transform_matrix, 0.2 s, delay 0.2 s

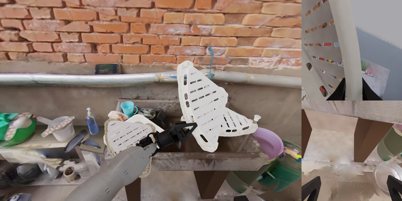R 387 -299 21, 80 -6 -59, 4 -99 14, 89. L 545 -114 361, 3 -82 57, -92 21 34, 19. Base. Camera 152 58 757, 81 -2 -59, -2 -100 1
right matrix: 0.596 0.035 0.802 0.387 0.133 -0.990 -0.055 -0.299 0.792 0.139 -0.595 0.021; gripper: 0.089
left matrix: 0.399 -0.916 0.032 0.545 0.536 0.205 -0.819 -0.114 0.744 0.344 0.573 0.361; gripper: 0.019
base: 0.000 0.000 0.000

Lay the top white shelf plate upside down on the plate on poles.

left matrix: 0.562 -0.808 0.179 0.548 0.640 0.287 -0.713 -0.160 0.524 0.515 0.678 0.343; gripper: 0.000
